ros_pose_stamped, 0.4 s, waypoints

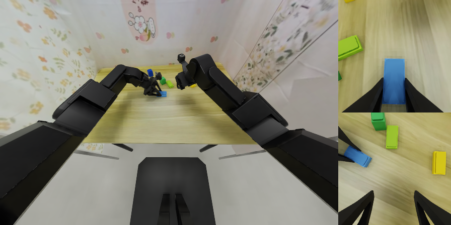R 602 -50 106, 38 22 -90, 50 -87 0, 60. L 620 83 20, 0 -68 -73, -100 1 -1, 30. Base. Camera 220 24 466, 50 0 -86, 0 -100 0
right_pose: {position: {x: 0.6021, y: -0.0496, z: 0.1063}, orientation: {x: -0.941, y: -0.252, z: -0.217, w: 0.059}}
right_gripper: {position: 0.0601}
left_pose: {position: {x: 0.6196, y: 0.0834, z: 0.0201}, orientation: {x: 0.655, y: -0.662, z: 0.258, w: 0.257}}
left_gripper: {position: 0.0301}
base: {forward: 0.0000, left: 0.0000, turn_left: 0.000}

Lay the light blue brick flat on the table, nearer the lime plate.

right_pose: {position: {x: 0.6020, y: -0.0498, z: 0.1060}, orientation: {x: -0.942, y: -0.251, z: -0.216, w: 0.060}}
right_gripper: {position: 0.0595}
left_pose: {position: {x: 0.6211, y: 0.0933, z: 0.0201}, orientation: {x: 0.660, y: -0.658, z: 0.258, w: 0.254}}
left_gripper: {position: 0.0243}
